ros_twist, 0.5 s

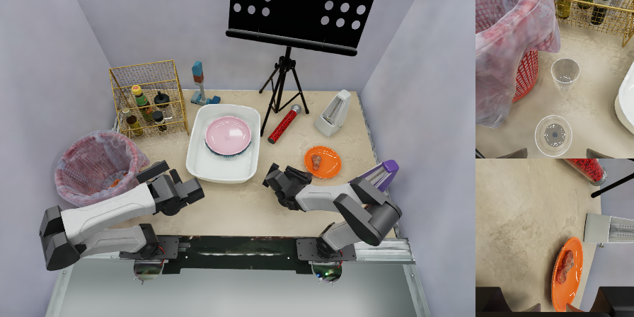R 257 -271 44, 77 -39 -51, 41 -31 86, 31. L 145 238 122, 59 41 -70, 55 -83 -2, 74. Camera -169 -5 954, 49 1 -87, 1 -100 0

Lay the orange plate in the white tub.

right_twist: {linear: {x: 0.006, y: -0.005, z: -0.009}, angular: {x: 0.01, y: 0.00, z: 0.00}}
right_gripper: {position: 0.031}
left_twist: {linear: {x: -0.015, y: 0.000, z: -0.008}, angular: {x: -0.01, y: 0.00, z: 0.02}}
left_gripper: {position: 0.074}
